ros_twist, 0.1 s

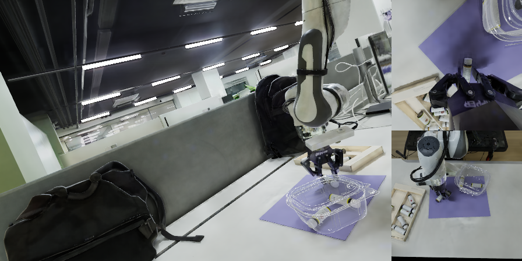R 507 -110 19, -1 1 -100, 58 82 0, 41. Camera 70 576 393, 86 -51 -6, -49 -79 -37

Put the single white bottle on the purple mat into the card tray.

twist: {linear: {x: 0.000, y: 0.000, z: 0.000}, angular: {x: 0.00, y: 0.00, z: 0.07}}
gripper: {position: 0.001}
